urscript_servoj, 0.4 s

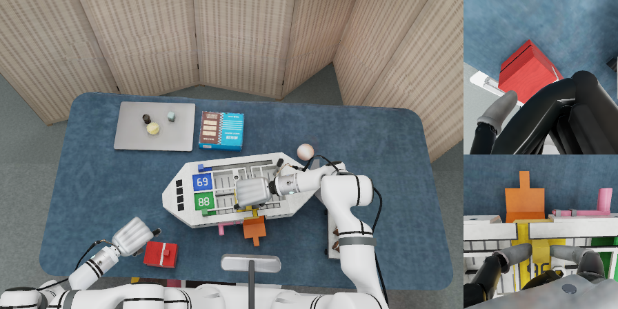R joints 92 -86 -37 -64 -103 76 20, 316 -5 151, -18 5 -98, -15 99 8, 17, tips 3 100 118, -8 118 144, -14 80 85, -30 80 74, -46 82 67. L joints 3 -62 -9 -85 135 68 5, 196 311 124, -6 -30 -95, 71 -68 17, 53, tips 10 88 132, 27 135 147, 22 86 74, 40 82 70, 57 84 61. Camera -16 50 1337, 40 0 -92, 3 -100 1
servoj([1.6006, -1.5083, -0.6437, -1.1095, -1.8030, 1.3314, 0.3466]) # right
rq_move(211) # right
set_thumb([0.003, 0.100, 0.118]) # right
set_index([-0.008, 0.118, 0.144]) # right
set_middle([-0.014, 0.080, 0.085]) # right
set_ring([-0.030, 0.080, 0.074]) # right
set_little([-0.046, 0.082, 0.067]) # right
servoj([0.0459, -1.0888, -0.1497, -1.4749, 2.3639, 1.1861, 0.0895]) # left
rq_move(112) # left
set_thumb([0.010, 0.088, 0.132]) # left
set_index([0.027, 0.135, 0.147]) # left
set_middle([0.022, 0.086, 0.074]) # left
set_ring([0.040, 0.082, 0.070]) # left
set_little([0.057, 0.084, 0.061]) # left

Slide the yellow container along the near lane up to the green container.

servoj([1.6956, -1.5436, -0.5890, -1.1629, -1.7370, 1.2348, 0.3378]) # right
rq_move(255) # right
rq_move(98) # left
set_index([0.027, 0.134, 0.147]) # left
set_little([0.057, 0.084, 0.062]) # left
